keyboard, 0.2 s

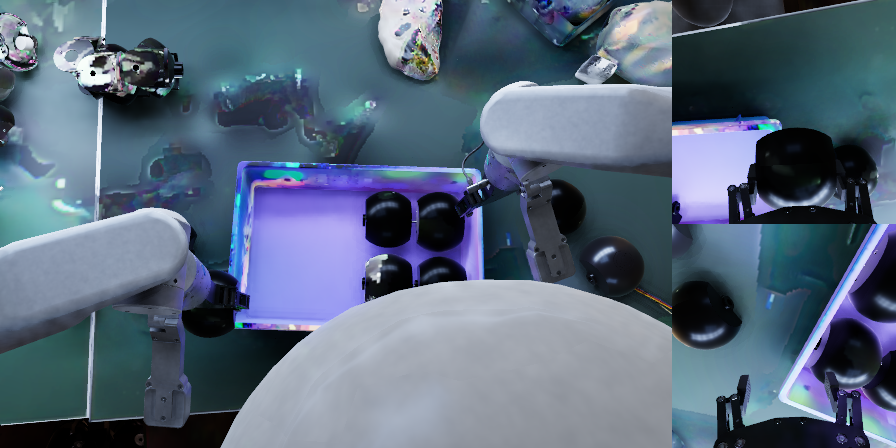R 221 791 261, 13 99 5, -91 14 -39, 70. L -166 771 111, -1 100 1, -100 -1 4, 68. Camera 899, 0 96 27, 100 0 0

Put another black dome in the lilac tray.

R> d16 w1 q2 L> d19 w6 x41
